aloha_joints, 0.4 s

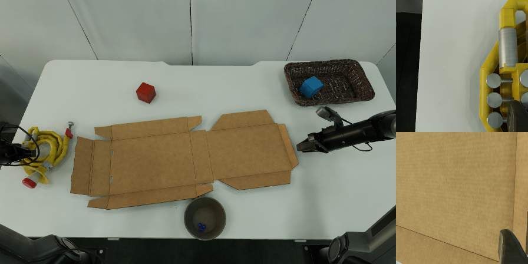R joints -26 116 -59 44 57 -63, 321 -323 58, 11 60 -79, 9 -80 -60, 20. L joints 51 116 -59 -56 28 99, 324 566 57, 49 2 -87, 0 -100 -2, 14. Camera -1 17 750, 49 -1 -87, -2 -100 0
[0.882, 2.030, -1.036, -0.972, 0.485, 1.720, 0.14, -0.458, 2.028, -1.025, 0.774, 0.990, -1.093, 0.20]

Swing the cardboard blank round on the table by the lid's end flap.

[0.887, 2.079, -1.021, -1.076, 0.478, 1.827, 0.00, -0.460, 2.034, -1.024, 0.776, 0.989, -1.101, 0.22]
